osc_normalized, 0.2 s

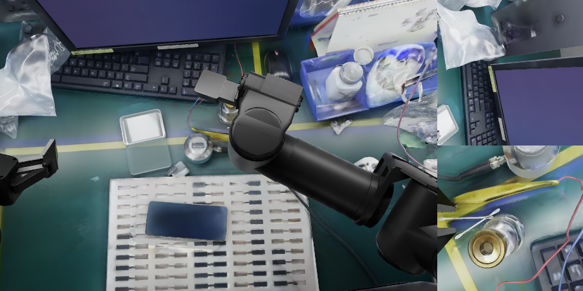R 387 -58 30, 0 0 -100, 89 -47 0, 19. L 357 334 238, 79 -20 -58, -26 -97 -2, 107. Camera 158 47 848, 24 -2 -97, -9 -100 0

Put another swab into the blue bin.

[0.000, 0.015, -0.023, -0.001, -0.004, 0.024, 0.76, 0.000, 0.000, 0.000, 0.000, 0.000, 0.000, -1.00]
